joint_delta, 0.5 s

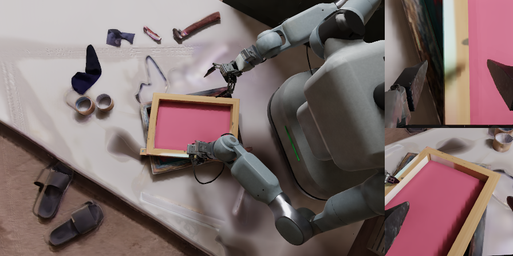R joints -123 63 50 126 26 -14 -8, 297 -329 278, 80 11 -59, 16 -99 3, 101. L joints 26 -79 51 -76 -85 30 -51, 456 -110 101, 42 -19 -89, -39 -92 1, 64. Camera 507 61 1455, -7 -21 -98, -95 32 0

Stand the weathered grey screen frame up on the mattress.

L498477544584520455563495
